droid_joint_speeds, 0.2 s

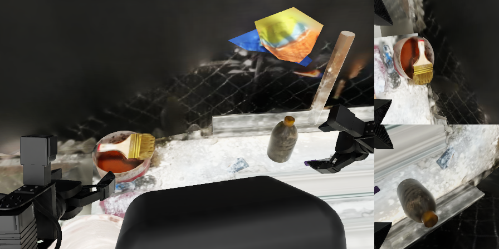R joints 16 -66 -19 -125 -16 42 48, 478 -359 159, 55 34 -76, 79 -51 35, 108. L joints -1 48 20 -153 131 64 82, 373 226 269, 81 -12 -58, -16 -99 -2, 108. Camera 6 19 771, 70 -3 -71, -8 -100 -4

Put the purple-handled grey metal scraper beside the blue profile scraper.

[-0.27, -0.64, 0.41, 0.49, 0.05, -0.50, 0.34, 0.00, 0.00, 0.00, 0.00, 0.00, 0.00, 0.00, 0.00, 0.00]
